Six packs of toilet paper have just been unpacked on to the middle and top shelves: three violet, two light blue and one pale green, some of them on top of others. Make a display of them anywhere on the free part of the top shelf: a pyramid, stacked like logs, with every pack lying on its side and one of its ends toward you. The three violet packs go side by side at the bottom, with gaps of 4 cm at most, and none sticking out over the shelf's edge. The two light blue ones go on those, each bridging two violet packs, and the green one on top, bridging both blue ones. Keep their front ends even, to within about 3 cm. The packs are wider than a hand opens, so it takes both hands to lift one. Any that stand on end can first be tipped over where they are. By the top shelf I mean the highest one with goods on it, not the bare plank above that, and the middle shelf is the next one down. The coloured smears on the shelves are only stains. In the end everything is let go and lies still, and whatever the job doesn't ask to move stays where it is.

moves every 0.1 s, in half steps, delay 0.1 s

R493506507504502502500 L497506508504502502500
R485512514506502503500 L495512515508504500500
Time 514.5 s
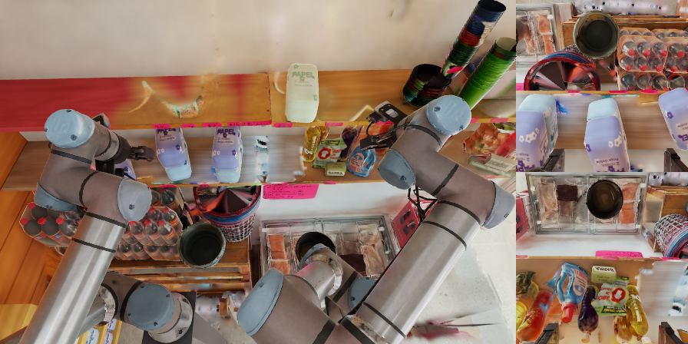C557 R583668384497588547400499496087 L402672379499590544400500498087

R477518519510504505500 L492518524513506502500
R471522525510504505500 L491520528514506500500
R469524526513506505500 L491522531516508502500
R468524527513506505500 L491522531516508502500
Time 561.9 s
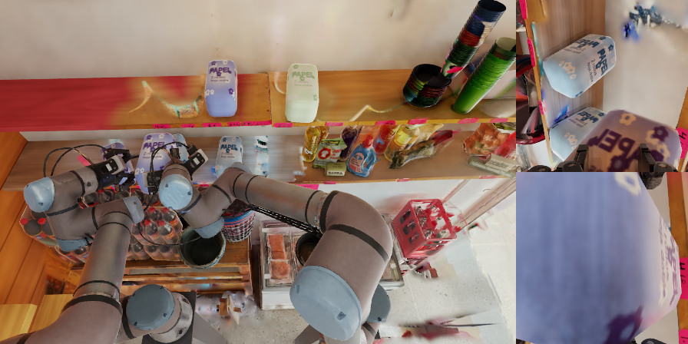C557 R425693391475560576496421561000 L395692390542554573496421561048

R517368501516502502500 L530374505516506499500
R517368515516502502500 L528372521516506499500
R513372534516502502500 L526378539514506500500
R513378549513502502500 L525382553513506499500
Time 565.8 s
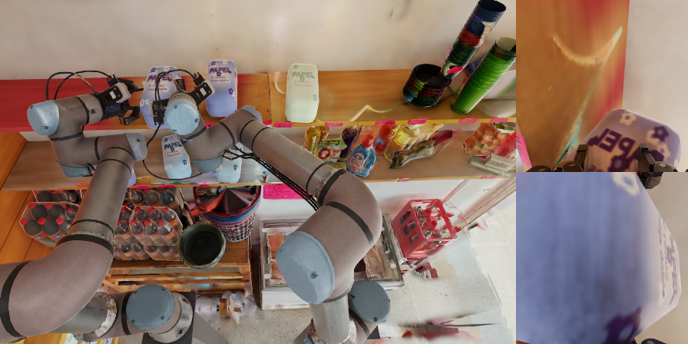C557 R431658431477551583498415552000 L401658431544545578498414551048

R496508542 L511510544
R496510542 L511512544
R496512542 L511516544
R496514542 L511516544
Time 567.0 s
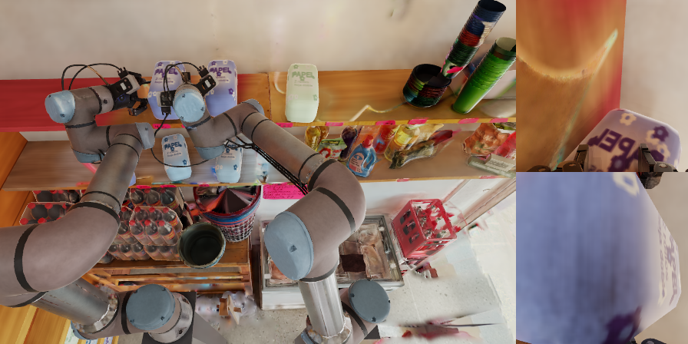C557 R432664446477551583499415552000 L402664446544545578498414551048

R494510514 L509512519
R494510514 L511512517
R494508511 L509510516
R494508511 L509510513
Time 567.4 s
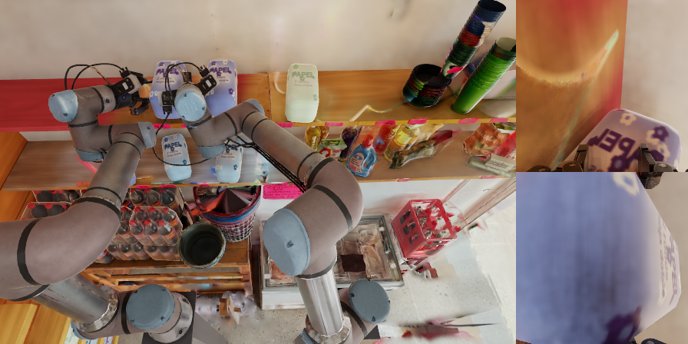C557 R432665449477551583499415552000 L402665449544545578498414551048

R494506508 L509508513
R493506507 L510508510
R494504505 L510506510
R494504505 L508506509
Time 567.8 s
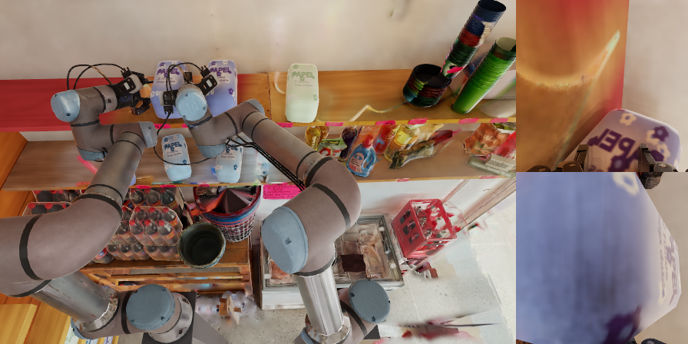C557 R432666450477551583499415552000 L402667450544545577498414551048

R493502504 L510504507
R493502504 L510504507
R493502504 L510504507
R494502503 L510504507
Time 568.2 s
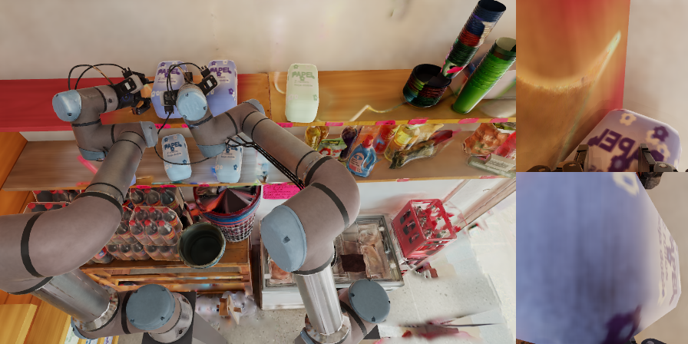C557 R432667451477551583499415552000 L402667451544545578498414551048

R494502503 L510504507
R494502503 L508504506
R494502503 L508502506
R494502503 L510502505
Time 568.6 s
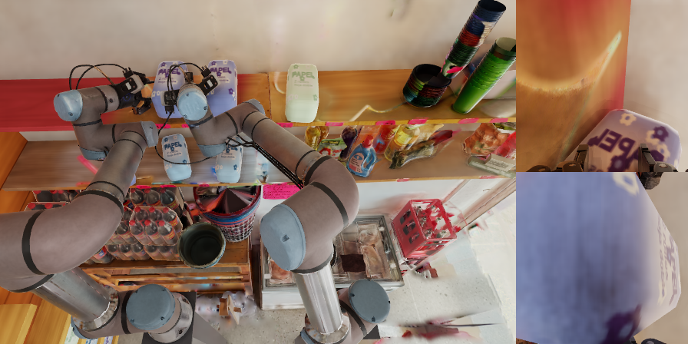C557 R432668452477551583499415552000 L402668452544545577498414551048

R494502503 L510502505
R494502503 L508502506
R493502501 L510502505
R493500501 L510502505
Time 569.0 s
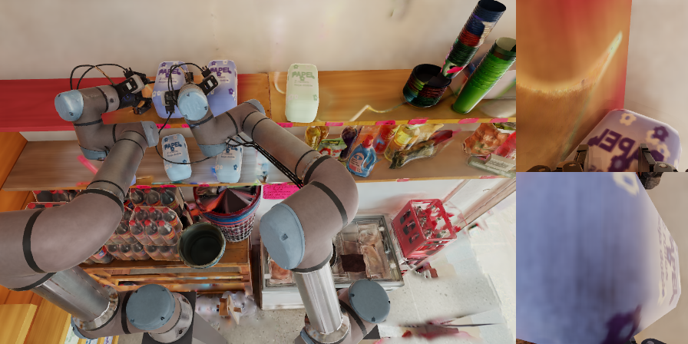C557 R433668452477551583499415552000 L402668453544545577498414551048

R493500498 L510500502
R493498498 L510500502
R493498498 L508500500
R494498497 L508500500
R493498496 L508500500
R493498496 L510500499
R493498496 L510500499
R500498494 L503500500
R507496493 L496500498
R506490483 L494500500497504500500
R507484472 L493500498
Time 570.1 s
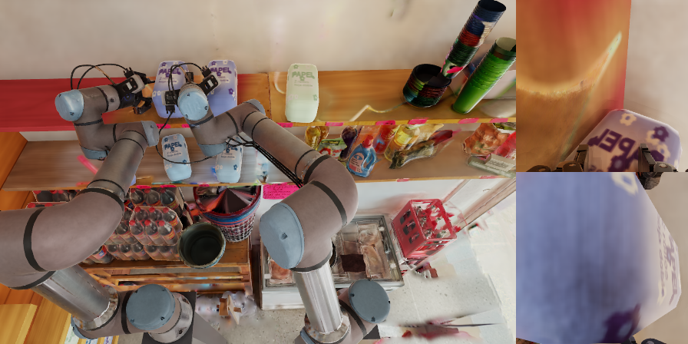C557 R432668453476551583499415552000 L402669453544545577498414551048

R507478466 L493500498494502500500
R505480468 L494500500494502500500
R504478463 L497502500492500500510
R504478463 L500502500492500500510
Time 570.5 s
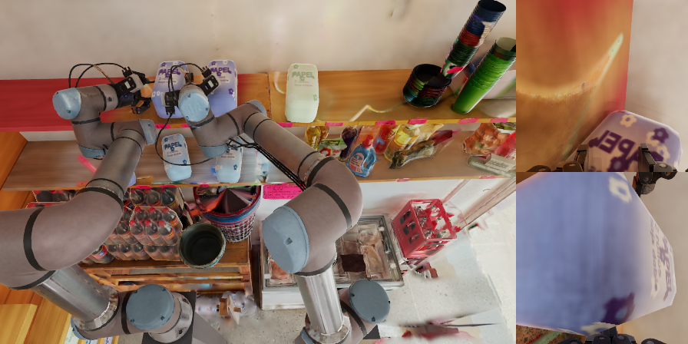C557 R433666449476551583499415552000 L401669453545547576498415553048

R503476459 L500502500489500500510
R503474456 L500500500489500500510
R503474456 L501500499489500500505
R504474455 L501498499489500500500
